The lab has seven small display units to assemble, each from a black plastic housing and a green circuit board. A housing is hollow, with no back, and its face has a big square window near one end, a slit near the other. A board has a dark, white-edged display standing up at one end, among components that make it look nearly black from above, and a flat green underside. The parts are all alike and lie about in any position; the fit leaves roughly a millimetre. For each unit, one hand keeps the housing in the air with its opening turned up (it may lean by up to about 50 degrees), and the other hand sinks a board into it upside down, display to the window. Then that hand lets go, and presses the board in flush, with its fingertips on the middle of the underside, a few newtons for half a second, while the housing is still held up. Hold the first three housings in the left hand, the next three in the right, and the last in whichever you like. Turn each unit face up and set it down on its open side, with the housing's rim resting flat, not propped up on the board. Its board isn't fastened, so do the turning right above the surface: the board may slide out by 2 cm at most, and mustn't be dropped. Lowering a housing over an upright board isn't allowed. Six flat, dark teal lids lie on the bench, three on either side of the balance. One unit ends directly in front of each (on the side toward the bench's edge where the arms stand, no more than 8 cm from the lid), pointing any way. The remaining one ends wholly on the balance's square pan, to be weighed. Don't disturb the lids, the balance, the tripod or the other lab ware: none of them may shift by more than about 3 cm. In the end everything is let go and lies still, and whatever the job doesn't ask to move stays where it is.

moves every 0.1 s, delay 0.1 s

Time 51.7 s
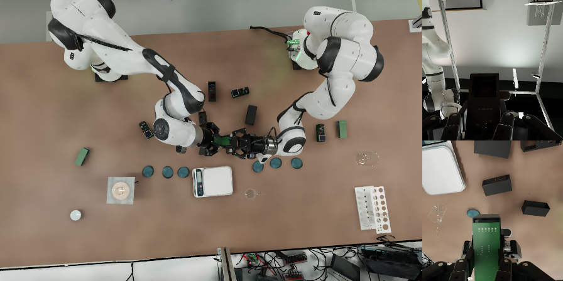C583 R516805281557582497503501600035e403717369 L517811282405470503497500400041e621737344

R499501500 L501502500
R499502500 L501502500
R500502500 L501502500
L501502500
hold
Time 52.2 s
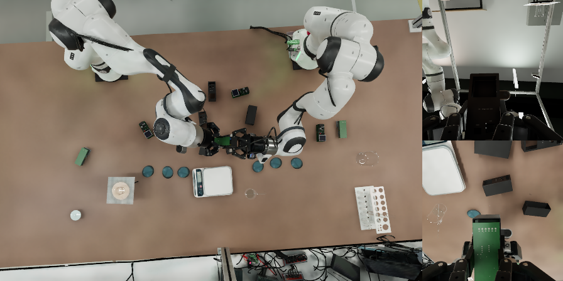C583 R516806281557582497503502600035e403718369 L517811282405470503497500400041e621737344

hold
hold
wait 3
R500500501
R499500501501500500527
R499500501501500500527
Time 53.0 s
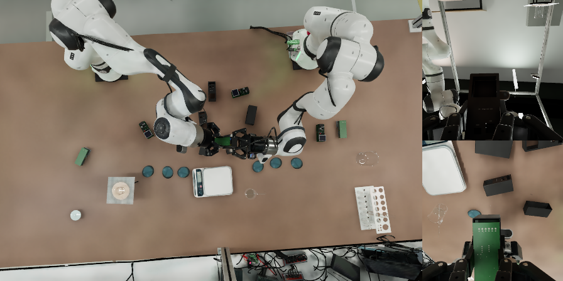C583 R516806281557582496503502600035e404718369 L517812282405470503497500400041e621737344

R499499500501500500527
R499499499501500500520
R497498497500500500511
R496498496
R497498496
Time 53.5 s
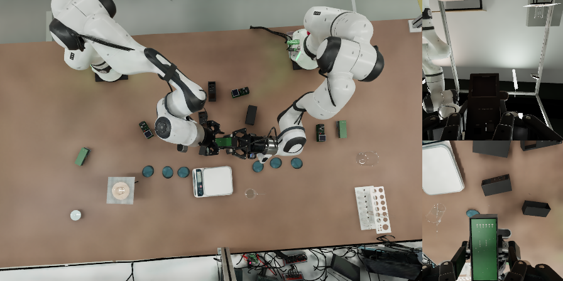C583 R517807282557582497503502600062e404718369 L517812282405470502497500400041e621737344

R498498498
R499498499
hold
R500498501
R500498501
R500498501
R498496501
R496493501
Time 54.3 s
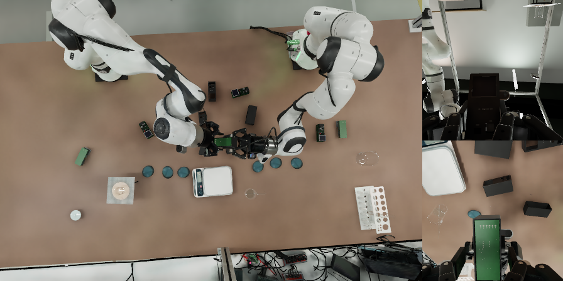C583 R516806281557582496503502600062e403718369 L517812282405470502497500400041e621737344

R492489501501500499460
R487486501501500498460
R486487501502500497460
R486490502502500496460
R489496504501500497460
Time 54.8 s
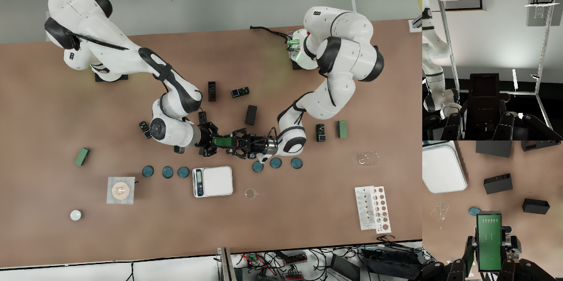C583 R514802281558581497503501600036e401716369 L517812282405470503497500400041e621737344

R493500505501500498469
R496503505501500498478
R498503504500500498487
R499503504
R499503503
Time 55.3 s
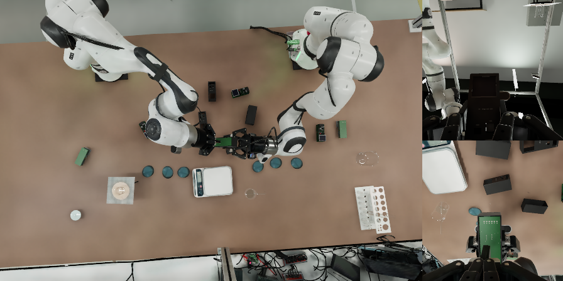C583 R512801281559581498503501600000e398715370 L517812282405470503497500400041e621737344

R500502503
hold
hold
hold
hold
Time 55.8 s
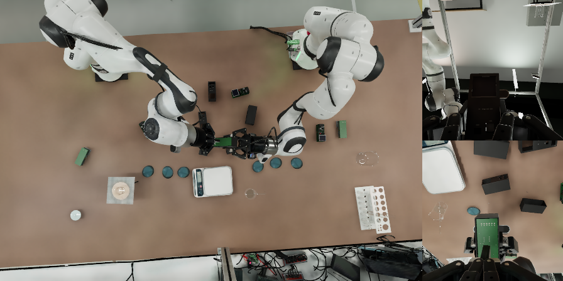C583 R511801282560580498503500600000e398715370 L517812282405470503497500400041e621737344

hold
hold
R501502498
R502503499
R505507498
R508511498
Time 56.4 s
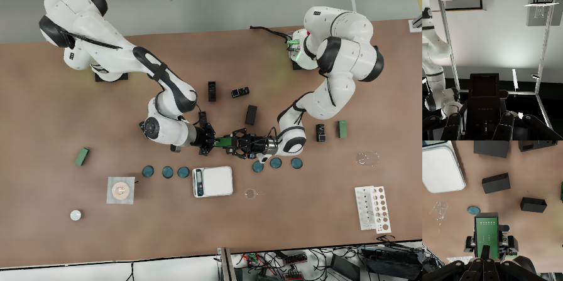C583 R512801282561579498503501600000e398715370 L517812282405470503497500400041e621737344

R510514498
R512516496
R512517495
R512516494
R512514494
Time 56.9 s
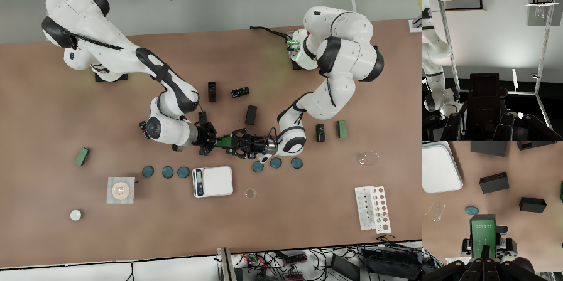C583 R513804283561579498503500600000e399716370 L517812282405470503497500400041e621737344

R512512493
R513511493
R513510492
R513509492
R512508491
